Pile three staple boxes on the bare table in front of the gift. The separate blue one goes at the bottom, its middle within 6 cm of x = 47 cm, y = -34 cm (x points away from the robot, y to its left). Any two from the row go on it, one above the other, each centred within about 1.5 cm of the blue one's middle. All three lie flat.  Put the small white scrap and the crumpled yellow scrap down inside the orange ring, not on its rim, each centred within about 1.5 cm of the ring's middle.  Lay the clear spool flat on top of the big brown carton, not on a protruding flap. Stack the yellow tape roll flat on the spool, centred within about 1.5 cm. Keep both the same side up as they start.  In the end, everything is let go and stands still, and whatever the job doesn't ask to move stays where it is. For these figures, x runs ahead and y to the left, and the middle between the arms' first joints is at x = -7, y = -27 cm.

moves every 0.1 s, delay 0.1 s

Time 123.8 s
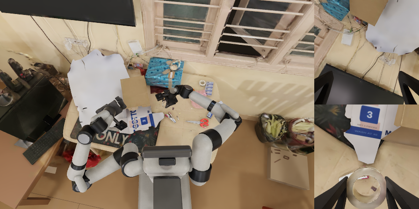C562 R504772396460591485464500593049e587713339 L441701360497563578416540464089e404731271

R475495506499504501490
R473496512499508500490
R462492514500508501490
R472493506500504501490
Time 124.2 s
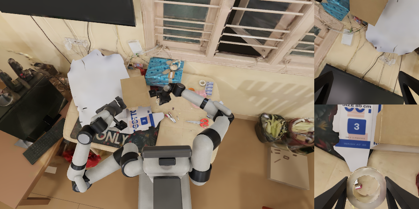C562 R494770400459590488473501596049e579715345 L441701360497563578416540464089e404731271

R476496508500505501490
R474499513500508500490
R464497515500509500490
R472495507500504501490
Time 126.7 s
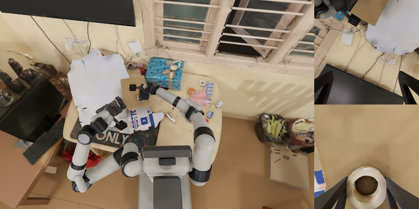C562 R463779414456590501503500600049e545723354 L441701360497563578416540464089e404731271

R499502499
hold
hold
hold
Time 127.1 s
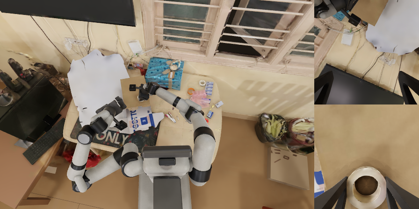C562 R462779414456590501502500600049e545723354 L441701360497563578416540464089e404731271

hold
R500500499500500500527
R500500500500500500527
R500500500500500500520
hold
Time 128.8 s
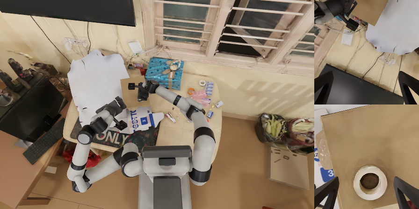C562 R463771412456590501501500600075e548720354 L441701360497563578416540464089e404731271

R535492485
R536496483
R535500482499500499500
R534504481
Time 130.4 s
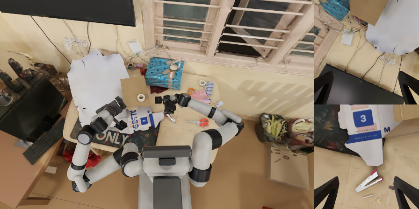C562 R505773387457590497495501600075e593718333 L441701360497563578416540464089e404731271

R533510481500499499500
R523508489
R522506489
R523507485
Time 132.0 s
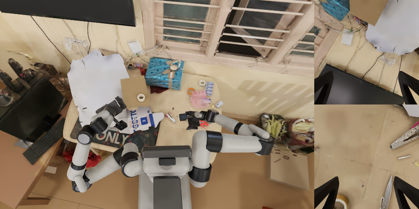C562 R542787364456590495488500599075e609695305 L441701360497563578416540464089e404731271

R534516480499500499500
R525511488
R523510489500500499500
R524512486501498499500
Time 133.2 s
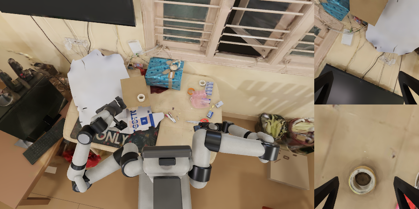C562 R565801350456590494485500599075e609690298 L441701360497563578416540464089e404731271

R505508498
R504508498
R502508499
R502508499
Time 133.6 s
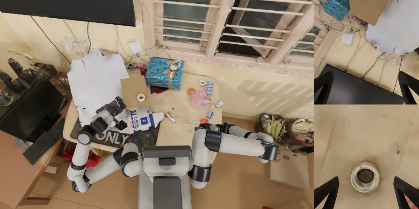C562 R567804349457590494485500599075e610691298 L441701360497563578416540464089e404731271

R502508499
R502505500
R501502501
hold
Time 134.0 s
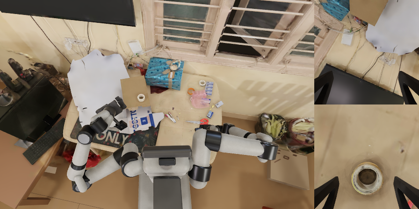C562 R568806349457590493486500599075e610693299 L441701360497563578416540464089e404731271

R501500502
R501500502
R501500502
hold
R501505501
R501510500
R500509499
R499508500
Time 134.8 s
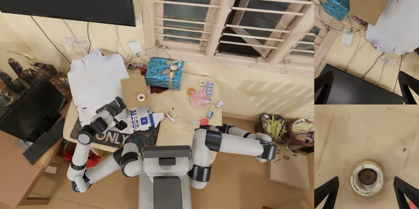C562 R568808349457590494485500599075e610695299 L441701360497563578416540464089e404731271

R500507501
R500508501
R500507501
R500507502
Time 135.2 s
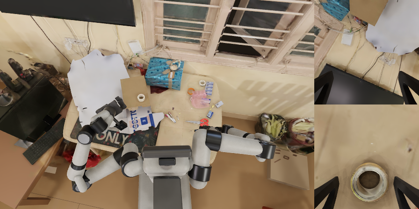C562 R568812348457590493485501599075e610697300 L441701360497563578416540464089e404731271

R500507502
R500504502
R500502501500499500462
R501500502500499500462
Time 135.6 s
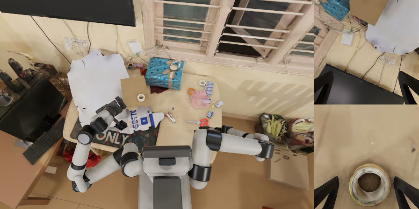C562 R568814348457590493485501599068e610699301 L441701360497563578416540464089e404731271

R501500502500499500476
R500499501500500500488
R500499500500500500488
R500499500500500500488
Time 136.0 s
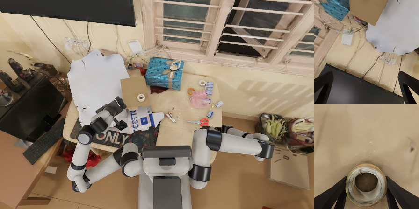C562 R568814349457590493485500599050e610699301 L441701360497563578416540464089e404731271

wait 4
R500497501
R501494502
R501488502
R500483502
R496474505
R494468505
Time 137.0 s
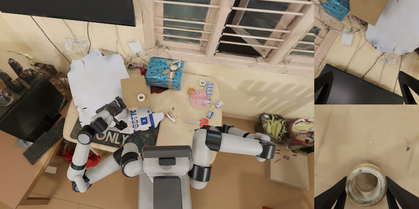C562 R568810349457590493484500599050e610696300 L441701360497563578416540464089e404731271

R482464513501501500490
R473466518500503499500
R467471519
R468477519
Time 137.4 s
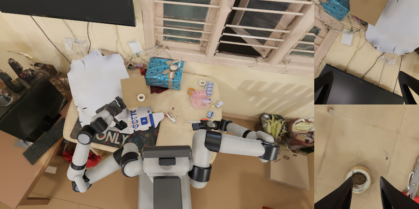C562 R561797354458590494487501599037e609690298 L441701360497563578416540464089e404731271

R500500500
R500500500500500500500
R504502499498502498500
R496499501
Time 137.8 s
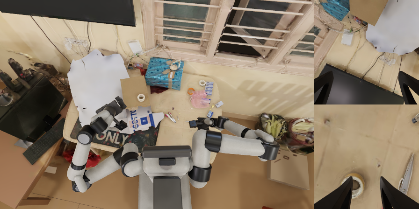C562 R558795356458591494488501599037e609690299 L441701360497563578416540464089e404731271

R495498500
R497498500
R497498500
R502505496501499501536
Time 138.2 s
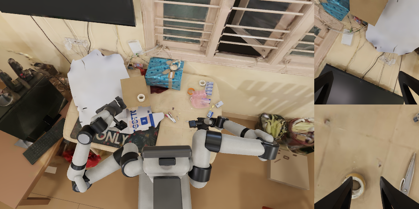C562 R558795356459591493488502599037e609691299 L441701360497563578416540464089e404731271

R507513492501499501536
R513519489501499501523
R516522487499500500505
R513517489
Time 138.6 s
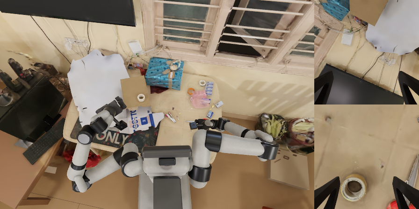C562 R559798354456590494485500599072e609692299 L441701360497563578416540464089e404731271

R510513492500500500500
R507509494
R507509495
R506508495
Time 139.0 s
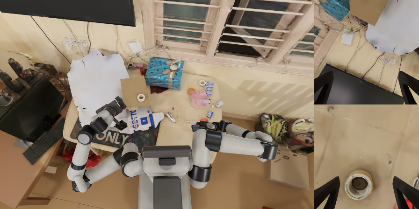C562 R562802352456590493485500599073e610693299 L441701360497563578416540464089e404731271

R507509494500500500500
R506509494
R506510494
R506509494500500500500
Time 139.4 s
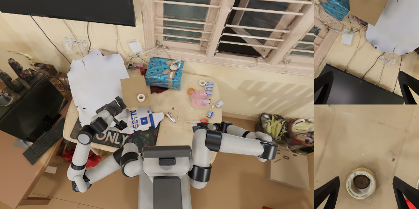C562 R564804351456589493484499599073e610694299 L441701360497563578416540464089e404731271

R504506495
R502504497
R502503498
R502503498
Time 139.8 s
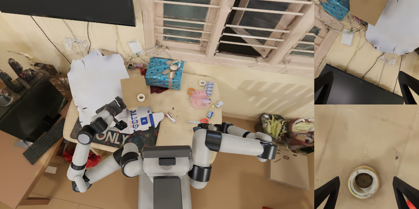C562 R565805350456589493484499599073e610694299 L441701360497563578416540464089e404731271

R502503498
R502503498
R501502498
R500501499
R500501500
hold
R502506499
R504510498
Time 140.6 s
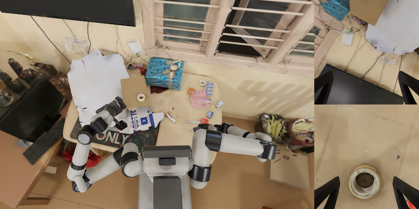C562 R565806350456589494484499599073e610695300 L441701360497563578416540464089e404731271

R503508498
R501507500
R500507502
R500508501
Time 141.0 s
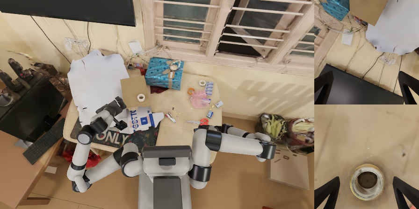C562 R566810349456589493484500599073e610697300 L441701360497563578416540464089e404731271

R499507502
R499506502
R500506503
R501504504
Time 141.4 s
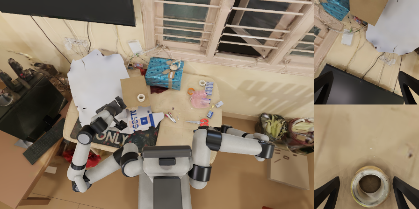C562 R566813348456589492484501599073e610699301 L441701360497563578416540464089e404731271

R501502504501500500465
R500499504501499500465
R500499504501499499478
R500499504501500499488
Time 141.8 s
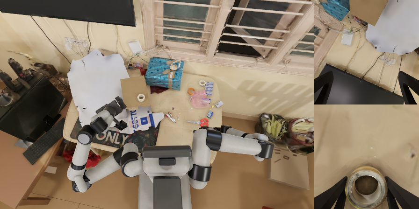C562 R566814348456589492484500599050e610700302 L441701360497563578416540464089e404731271

R500498504501500500488
R501499503501500500488
R500499502
hold
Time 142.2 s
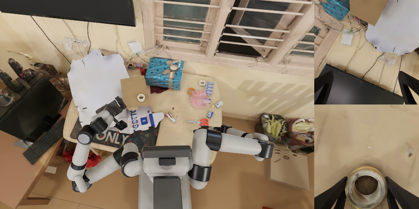C562 R566814349456589493484500599050e610700302 L441701360497563578416540464089e404731271

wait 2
R500497501
R501494501
R501488502
R501483502
R497474503
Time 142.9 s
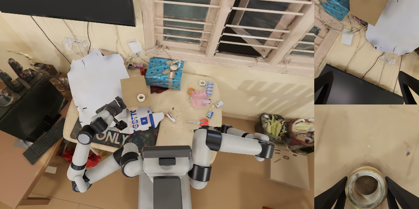C562 R567812349456590494484499599050e610698301 L441701360497563578416540464089e404731271

R494468503
R482464511499501500490
R474465515499503499490
R467471517
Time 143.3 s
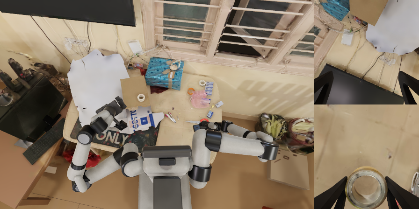C562 R562800353457590495486499599050e610692299 L441701360497563578416540464089e404731271

R469477517
R471481516499501501490
R469479518
R468480518
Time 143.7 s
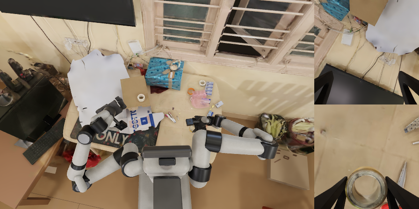C562 R551792360457590495488499599050e609692301 L441701360497563578416540464089e404731271

R467481518500500501490
R479487510
R479488510
R476487513499501500490
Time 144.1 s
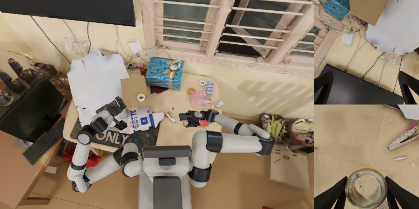C562 R541786366456590496489499599050e609695306 L441701360497563578416540464089e404731271

R466482519e492505523
R477487510e492498516
R481488511500500500490
R480488516499503499490
